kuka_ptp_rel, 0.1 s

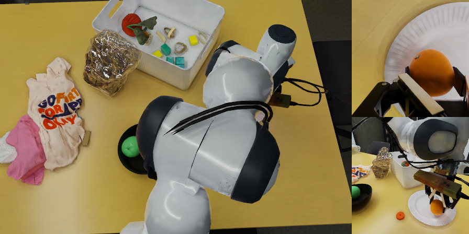R joints -19 14 -17 -126 6 138 -22, 442 -328 48, -3 -1 -100, 33 94 -2, 60. Camera -2 -5 1014, 40 -5 -92, -14 -99 0

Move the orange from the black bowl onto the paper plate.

PTP_REL {A1 -0.31, A2 0.00, A3 0.29, A4 0.04, A5 0.01, A6 0.02, A7 -0.17}
GRIP(20.5)
